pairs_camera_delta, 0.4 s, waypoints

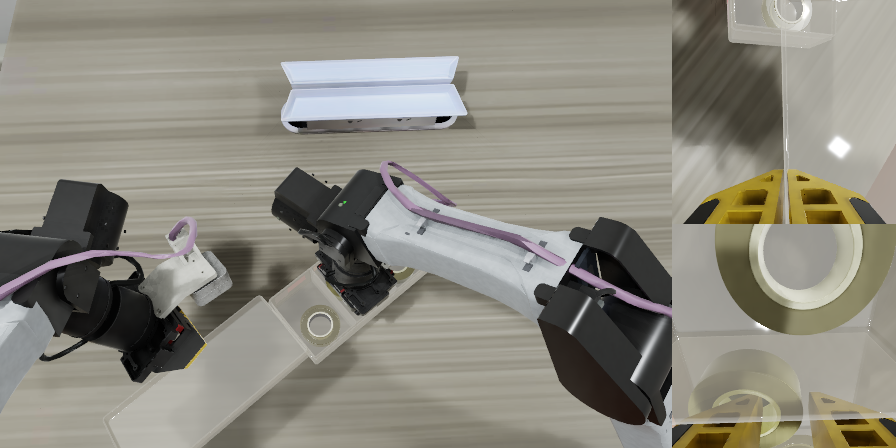R 25 87 770, 1 40 92, 64 70 -31, 24. L -157 132 630, 48 39 79, 60 51 -62, 2. Camera 766, 0 -39 -92

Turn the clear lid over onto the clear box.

R: position x=+0 y=-8 z=-18 rotation rx=+0.0 ry=+0.0 rz=-0.1 grip=-1 | L: position x=+0 y=+0 z=+0 rotation rx=+0.1 ry=+0.0 rz=+0.0 grip=-2
